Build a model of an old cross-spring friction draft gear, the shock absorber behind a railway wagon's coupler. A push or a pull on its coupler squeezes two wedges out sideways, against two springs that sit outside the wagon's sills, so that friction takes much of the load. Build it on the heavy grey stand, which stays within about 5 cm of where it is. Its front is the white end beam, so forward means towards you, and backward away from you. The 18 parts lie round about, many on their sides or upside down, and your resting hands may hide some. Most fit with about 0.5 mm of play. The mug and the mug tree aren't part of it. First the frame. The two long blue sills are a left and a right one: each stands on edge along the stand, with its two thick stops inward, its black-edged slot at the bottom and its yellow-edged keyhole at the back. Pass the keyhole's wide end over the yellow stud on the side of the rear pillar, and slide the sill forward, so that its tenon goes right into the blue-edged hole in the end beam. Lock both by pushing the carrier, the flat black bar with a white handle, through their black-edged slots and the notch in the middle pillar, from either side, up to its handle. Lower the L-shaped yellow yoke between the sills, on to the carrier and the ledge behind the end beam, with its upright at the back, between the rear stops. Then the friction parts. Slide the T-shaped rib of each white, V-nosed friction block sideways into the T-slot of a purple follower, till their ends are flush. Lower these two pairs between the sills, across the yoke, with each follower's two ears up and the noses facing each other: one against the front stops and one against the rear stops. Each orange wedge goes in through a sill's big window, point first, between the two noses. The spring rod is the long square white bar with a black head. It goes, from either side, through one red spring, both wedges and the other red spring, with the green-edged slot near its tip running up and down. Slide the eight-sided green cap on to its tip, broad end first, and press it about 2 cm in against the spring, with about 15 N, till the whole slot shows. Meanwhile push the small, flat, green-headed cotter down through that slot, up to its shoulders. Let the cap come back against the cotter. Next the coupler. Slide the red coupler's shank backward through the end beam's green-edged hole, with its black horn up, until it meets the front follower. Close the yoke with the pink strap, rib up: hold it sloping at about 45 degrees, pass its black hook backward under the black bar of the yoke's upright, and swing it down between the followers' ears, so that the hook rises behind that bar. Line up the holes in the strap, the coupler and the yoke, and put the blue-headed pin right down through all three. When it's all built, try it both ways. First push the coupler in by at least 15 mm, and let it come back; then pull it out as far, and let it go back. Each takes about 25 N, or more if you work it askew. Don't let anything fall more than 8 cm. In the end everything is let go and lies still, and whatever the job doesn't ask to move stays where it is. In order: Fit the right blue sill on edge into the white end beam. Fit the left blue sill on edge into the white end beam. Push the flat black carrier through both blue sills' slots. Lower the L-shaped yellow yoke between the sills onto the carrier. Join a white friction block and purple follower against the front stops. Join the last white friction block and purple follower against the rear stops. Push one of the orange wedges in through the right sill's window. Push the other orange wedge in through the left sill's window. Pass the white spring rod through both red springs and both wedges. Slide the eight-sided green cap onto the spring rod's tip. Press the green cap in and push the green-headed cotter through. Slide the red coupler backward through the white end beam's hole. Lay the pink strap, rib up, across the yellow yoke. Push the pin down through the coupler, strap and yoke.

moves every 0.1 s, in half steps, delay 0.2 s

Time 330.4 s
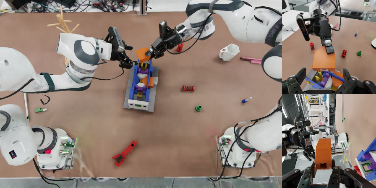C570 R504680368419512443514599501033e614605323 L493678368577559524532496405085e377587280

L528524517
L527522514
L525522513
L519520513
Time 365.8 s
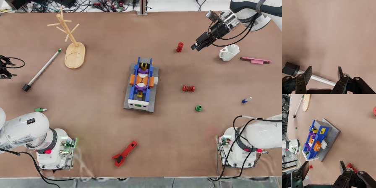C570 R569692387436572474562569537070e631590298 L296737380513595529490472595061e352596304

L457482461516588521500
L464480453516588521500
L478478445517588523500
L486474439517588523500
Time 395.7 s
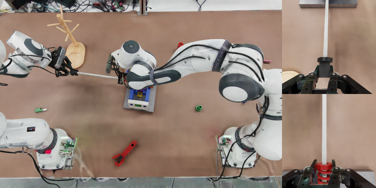C570 R465735363475597503512500599034e581623318 L392735374551586493486500401024e371591298

L504502500
L504502500
L504502500
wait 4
L504500500
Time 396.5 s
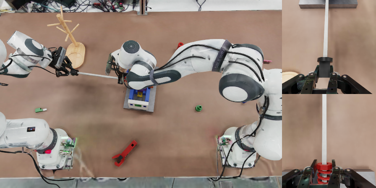C570 R465735363475597503512500599034e581623318 L393735374551586493486500401024e371590298

L507500498
L509500499
L513500499
L516500497
L518498496
L525498494
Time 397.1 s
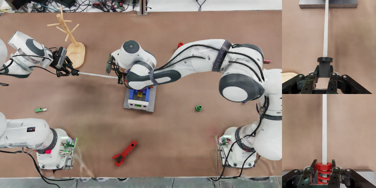C570 R465735363475597503512500599034e581623318 L394735374550586493486501401024e371590298

L528498493
L532496493
L539494491
L500500500500500500490
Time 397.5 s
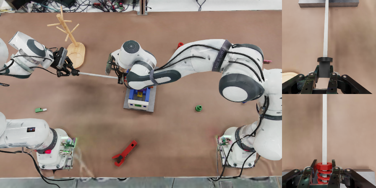C570 R465735363475597503512500599034e581623318 L394736374549587494486501401024e371590298

hold
hold
hold
L501500496
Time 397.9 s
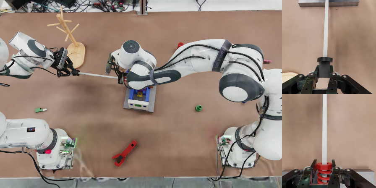C570 R465735363475597503512500599034e581623318 L394736374549587495486502401024e371590298

L505500493497498497490
L507498488
L508496484498496495490
L508494484498496495490
L512490491500500496490
L515486499
L518490502499504497490
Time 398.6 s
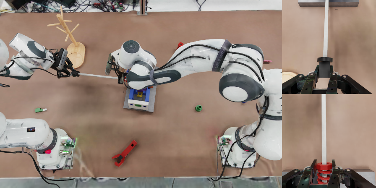C570 R465735363475597503512500599034e581623318 L394736373549587495488501401024e371590298

L521494506498504495490
L525498503496504494490
L527502501494502493490
L529502496494502493490
L531500492494500493490
L533496491495500496490
L536492490
L538490495
L541488498497502497490
L544492501498504495490
L545496504498504495490
L536498500500502496490
L522502498
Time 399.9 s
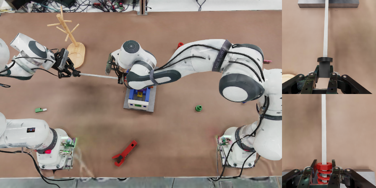C570 R465735363475597503512500599034e581623318 L396736373549587494487501401024e372590298

L516500497
L516498497499500497490
L513498499
L516498497
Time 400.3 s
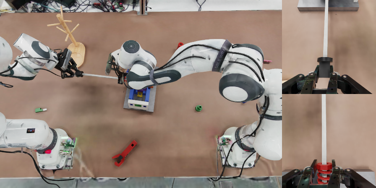C570 R465735363475597503512500599034e581623318 L400736372550586494487501401024e373590298

L520498497
L518498498
L516498497
L513498499
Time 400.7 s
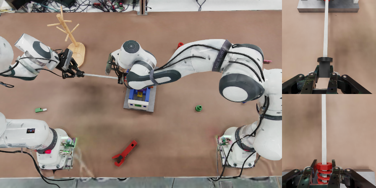C570 R465735363475597503512500599034e581623318 L402736372551586494487500401024e373590298

L511498498
L509498499
L507498498
L504498500
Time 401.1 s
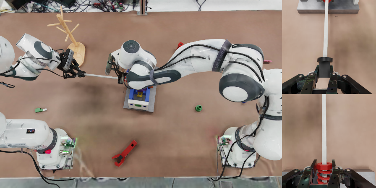C570 R465735363475597503512500599034e581623318 L404736372551586494487500401024e373590298

hold
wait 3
R500502500500500500520
R502500501500500500520
R502498501500500500520
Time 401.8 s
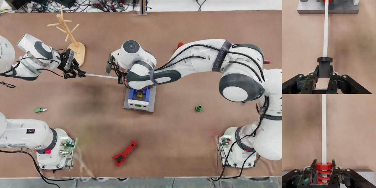C570 R465735363475597503512500599034e581623318 L404736372551586493487500401024e373590298

R502492501500500500514
R496466499
R493446495
R502420494
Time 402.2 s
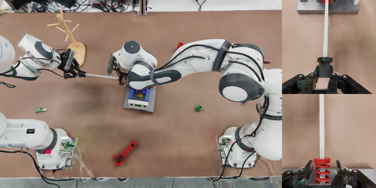C570 R467737364477597503513500599054e582623318 L404736372551586493487500401024e374590298

R510398491500502506500
R545382482495514509500
R578376473489526513500
R619384465484542515517
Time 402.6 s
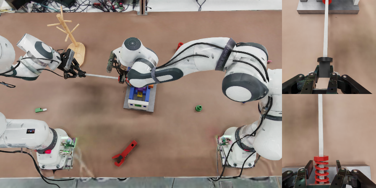C570 R468730365476597503515501599054e584619317 L404736372551586493487500401024e374590298

R649392461480554518517
R666406465477564521516
R674420472475570523500
R674434491473574522500
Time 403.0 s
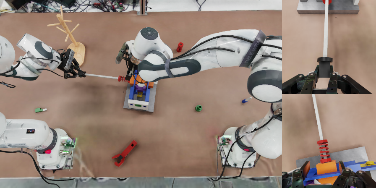C570 R483717362470595497534513593069e597606311 L404736372551586493487500401024e374590297

R667444510471574521500
R654452529470572519500
R641458541470570519500
R627462549463568519500
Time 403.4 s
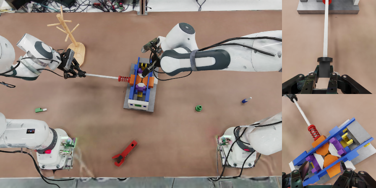C570 R512709363457590493568537564071e614592298 L404736372551586494487500401024e374590297

R621466553460564517500
R614468561457564518500
R610470566453564517500
R604472570450566516500
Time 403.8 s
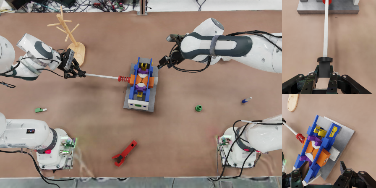C570 R530708369448585491580552531071e621589293 L404735372551586494487500401024e374590297

R599474573446564514500
R595478578444562514500
R592482585441562515500
R585492599439560514500
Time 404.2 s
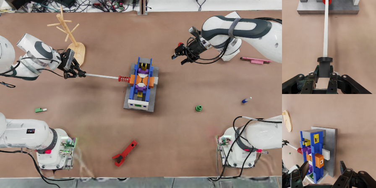C570 R549707379438578488579560488071e626589294 L404735372551586493487500401024e374590297

R582502613438558513500
R578514629434556512500
R577524639432554511500
R567540654430550511500
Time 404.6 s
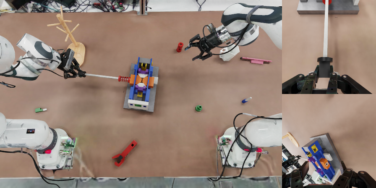C570 R566706389430570486564554446071e630591302 L404735372551586493487500401024e374590297

R561554665428548510500
R545568674431542509500
R533580678433538507500
R515582668444530507500
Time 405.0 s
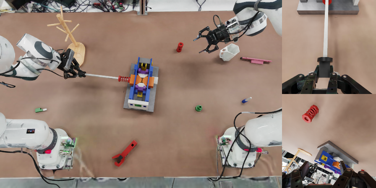C570 R579711407422560484542532415071e634600320 L404735372551586493487500401024e373590297

R506578653453522506500
R486564619466514505500
R472550588478510502500
R460532556487506501500
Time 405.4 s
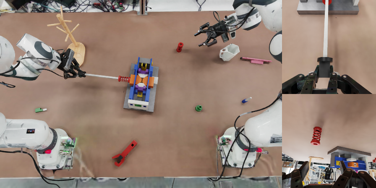C570 R584725428417552480526505403071e637619342 L404735372551586493487500401024e373590297

R453516534494502500500
R460500522
R470492519
R480490520
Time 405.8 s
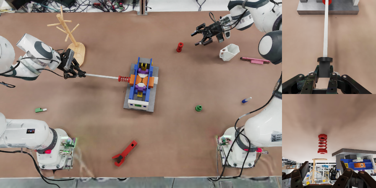C570 R582731433416550479524500403071e637629348 L404735372551586493487500401024e373590297

R485490522
R488492521
R487494519
R491500514
